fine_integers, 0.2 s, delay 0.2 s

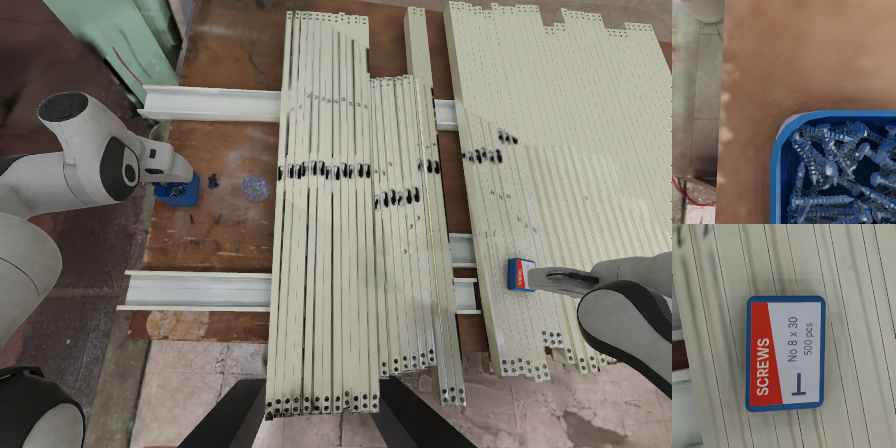R 438 -490 194, 0 1 -100, -22 -98 -1, 78. L 732 413 66, 0 1 -100, 0 -100 -1, 3. Camera 427 31 741, 27 -10 -96, -3 -100 9
43829,-48955,19366,-31163,3450,45,7800,73183,41322,6554,-31346,-71,-6,299

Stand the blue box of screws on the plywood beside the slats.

44447,-49094,18531,-31162,3452,62,7800,73154,41221,6601,-31367,4,63,4216
